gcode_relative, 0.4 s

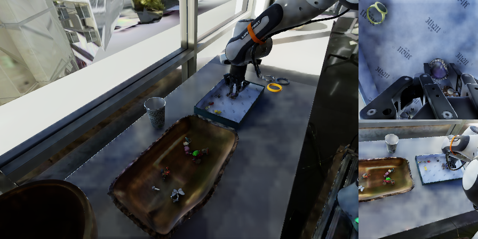R 595 -215 15, 0 0 -100, -100 8 0, 31. Camera 203 568 574, 54 -53 -66, -72 -69 -4

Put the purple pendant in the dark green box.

G91 G1 X-0.8 Y-0.8 Z1.6 A0.0 B0.0 C0.0 S44.3
